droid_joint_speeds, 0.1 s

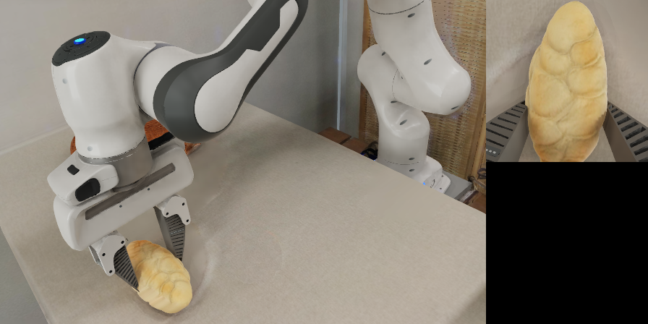R joints -4 18 4 -94 0 114 -49, 653 -10 29, 0 0 -100, 100 8 0, 72. Camera 800 498 553, -47 -69 -56, -78 62 -11

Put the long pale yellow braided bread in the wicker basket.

[0.00, 0.00, 0.00, -0.01, 0.00, 0.01, -0.01, 0.23]
